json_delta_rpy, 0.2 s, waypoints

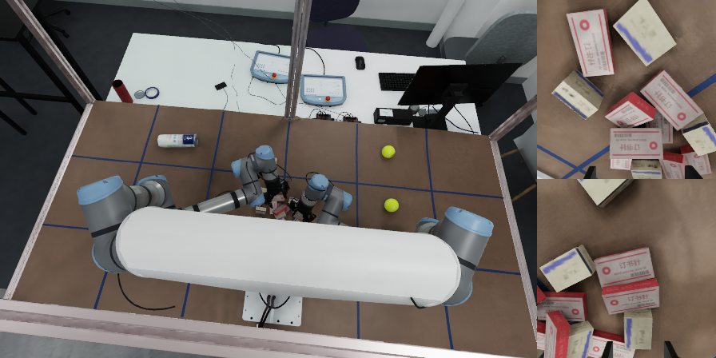R 347 -91 72, -23 17 -96, -60 -80 0, 55. L 412 13 90, -42 -28 -86, 67 -73 -9, 87. Camera -162 29 1573, 43 3 -90, 9 -100 1

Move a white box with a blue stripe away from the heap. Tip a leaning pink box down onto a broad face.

{"right": {"position": {"x": -4.0, "y": 1.8, "z": -16.8}, "rotation": {"roll": -0.3, "pitch": 0.0, "yaw": -0.4}, "grip": 0.63}, "left": {"position": {"x": -7.3, "y": -4.6, "z": -15.2}, "rotation": {"roll": 0.0, "pitch": -0.3, "yaw": 0.5}, "grip": 1.00}}
